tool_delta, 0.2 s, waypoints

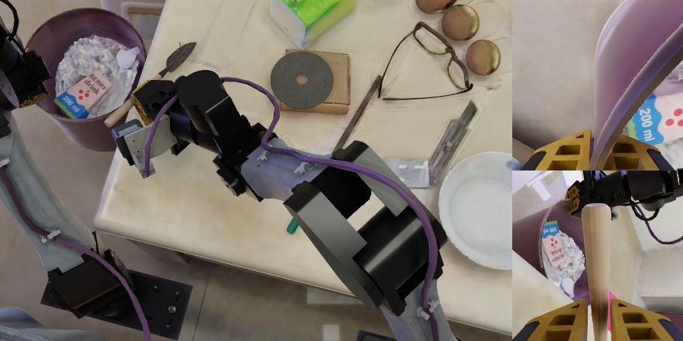R -186 787 337, -80 38 46, -13 -87 48, 11. L -414 936 411, -1 100 -2, 87 1 50, 3. Camera 1311, -1 96 28, 100 1 0

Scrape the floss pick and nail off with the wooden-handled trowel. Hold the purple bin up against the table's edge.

R495515476496511493489 L517510510502498499497
